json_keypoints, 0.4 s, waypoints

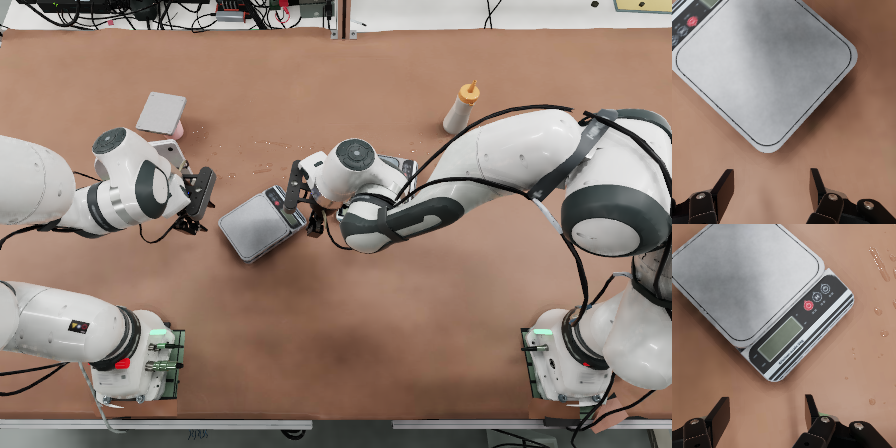R 301 95 68, 4 30 -95, 99 -14 0, 65. L 302 370 64, -5 -23 -97, -98 20 1, 65. Camera -90 33 1036, 36 0 -93, 0 -100 0
{"right": {"points": [296.7, 59.2, 182.4, 259.3, 100.8, 68.1, 343.2, 88.9, 67.8]}, "left": {"points": [308.1, 397.3, 180.5, 260.3, 378.5, 64.0, 343.4, 361.6, 63.5]}}

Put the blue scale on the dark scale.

{"right": {"points": [300.9, 67.8, 172.7, 264.6, 110.9, 58.6, 348.3, 97.6, 58.4]}, "left": {"points": [313.4, 393.3, 175.6, 266.3, 372.2, 59.2, 349.8, 356.1, 59.4]}}
